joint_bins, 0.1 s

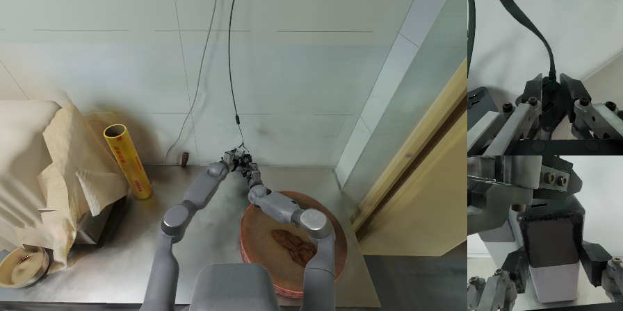R joints -154 -73 93 54 111 11 24, 876 -65 81, 94 17 -29, 17 -98 0, 52. L joints 156 89 -108 -26 -93 8 15, 889 -77 141, 74 -57 -36, -61 -79 0, 20. Camera -65 -1 1121, 70 1 -72, 2 -100 0

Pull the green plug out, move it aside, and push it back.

128 128 128 128 128 128 128 32 128 128 128 127 128 128 128 56
